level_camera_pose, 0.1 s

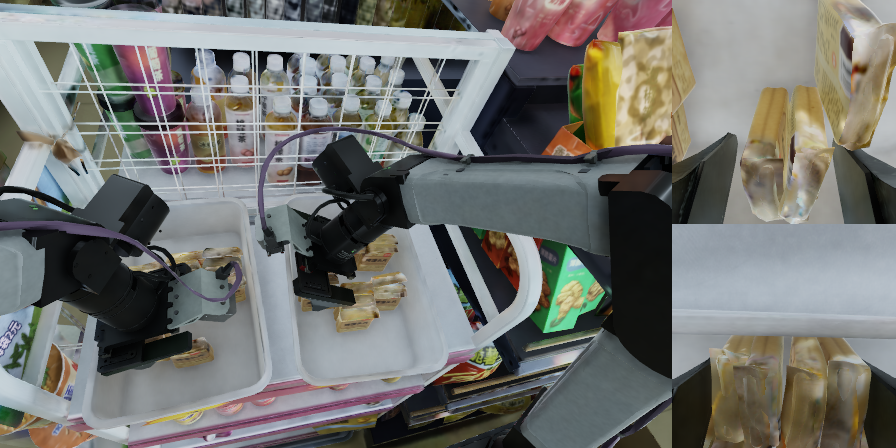R 40 520 273, -53 84 -11, -18 2 98, 87. L -180 521 168, 26 96 5, 23 -1 -97, 62. Camera 566, 12 80 59, 99 -15 0
R510630318447584489482502598087 L455630292526596505523499403062

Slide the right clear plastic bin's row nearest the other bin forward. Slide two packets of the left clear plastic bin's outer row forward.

R510630318447584489482502598083 L455630292526596505524499403058
